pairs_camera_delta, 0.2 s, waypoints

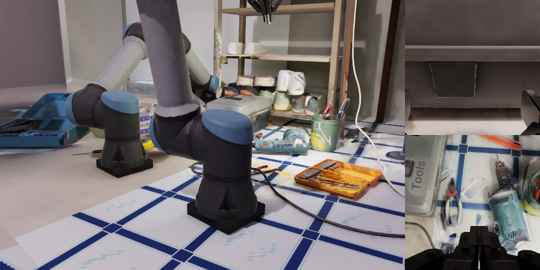R 227 -406 1199, 23 73 65, 89 12 -45, 1. L 122 -118 1776, 71 64 -31, -55 22 -81, 85. Camera 414, 0 -97 -26

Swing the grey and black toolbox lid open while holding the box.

R: position x=+0 y=+0 z=+0 rotation rx=+0.1 ry=+0.1 rz=+0.0 grip=-1 | L: position x=-3 y=+0 z=-4 rotation rx=-0.5 ry=+0.4 rz=-0.3 grip=-40
